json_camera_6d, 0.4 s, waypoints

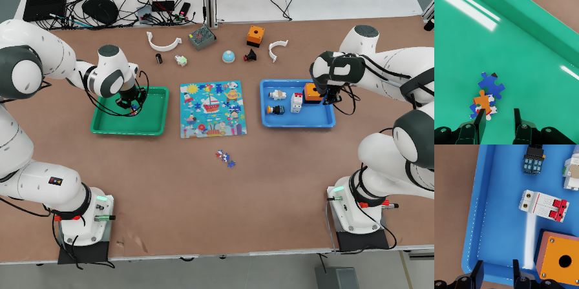R 445 -189 1092, 1 41 91, -18 -90 41, 36. L -376 -175 1222, 0 42 91, 85 -47 22, 35. Camera 1076, -1 -41 -91
{"right": {"position": [0.445, -0.189, 1.092], "rotation": [-0.984, 0.167, -0.064, -0.178, -0.896, 0.407], "gripper": 0.036}, "left": {"position": [-0.376, -0.175, 1.222], "rotation": [-0.520, -0.776, 0.355, 0.854, -0.471, 0.221], "gripper": 0.035}}

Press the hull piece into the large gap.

{"right": {"position": [0.445, -0.189, 1.093], "rotation": [-0.984, 0.164, -0.063, -0.176, -0.897, 0.405], "gripper": 0.036}, "left": {"position": [-0.396, -0.165, 1.230], "rotation": [-0.700, -0.645, 0.308, 0.714, -0.641, 0.281], "gripper": 0.034}}
